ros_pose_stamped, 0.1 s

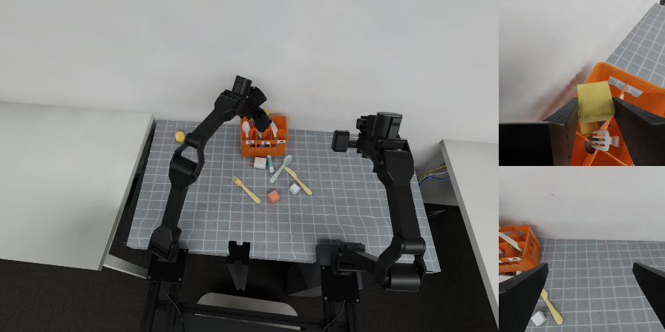R 351 -296 332, 76 0 -65, 2 -100 1, 86. L 540 4 192, 45 -59 -67, -80 -60 0, 31. Camera -154 29 1009, 48 1 -88, 7 -100 2
right_pose: {position: {x: 0.3511, y: -0.2960, z: 0.3323}, orientation: {x: 0.908, y: 0.009, z: 0.420, w: 0.002}}
right_gripper: {position: 0.0858}
left_pose: {position: {x: 0.5402, y: 0.0036, z: 0.1925}, orientation: {x: 0.818, y: -0.406, z: 0.366, w: 0.181}}
left_gripper: {position: 0.0315}

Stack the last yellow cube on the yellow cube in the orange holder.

right_pose: {position: {x: 0.3512, y: -0.2960, z: 0.3325}, orientation: {x: 0.907, y: 0.009, z: 0.420, w: 0.002}}
right_gripper: {position: 0.0860}
left_pose: {position: {x: 0.5412, y: 0.0039, z: 0.1768}, orientation: {x: 0.817, y: -0.406, z: 0.367, w: 0.181}}
left_gripper: {position: 0.0270}
